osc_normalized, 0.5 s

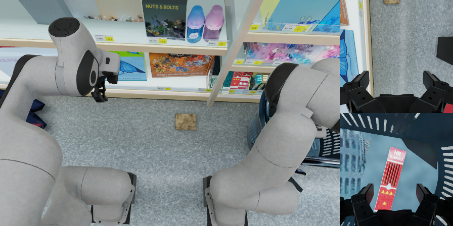R 290 -577 63, -11 12 -99, -6 99 13, 68. L 341 247 390, 3 -2 -100, -100 0 -3, 85. Camera -14 5 1114, 34 1 -94, 4 -100 1

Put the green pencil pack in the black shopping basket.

[0.209, 0.152, 0.480, 0.059, -0.413, -0.003, -0.59, 0.000, 0.000, 0.000, 0.000, 0.000, 0.000, -1.00]
